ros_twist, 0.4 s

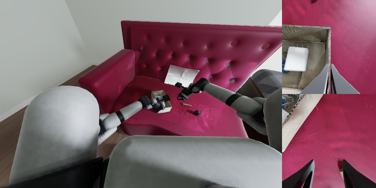R 556 -269 94, 26 25 -93, 73 -69 2, 43. L 455 -113 76, 17 -69 -71, -97 -23 0, 3. Base. Camera 65 62 643, 69 1 -72, 2 -100 0

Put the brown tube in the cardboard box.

right_twist: {linear: {x: -0.007, y: -0.098, z: 0.008}, angular: {x: -0.07, y: -0.13, z: 0.48}}
right_gripper: {position: 0.038}
left_twist: {linear: {x: 0.000, y: 0.000, z: 0.000}, angular: {x: 0.00, y: 0.00, z: 0.00}}
left_gripper: {position: 0.000}
cmd_vel: {linear: {x: 0.000, y: 0.000}, angular: {z: 0.000}}
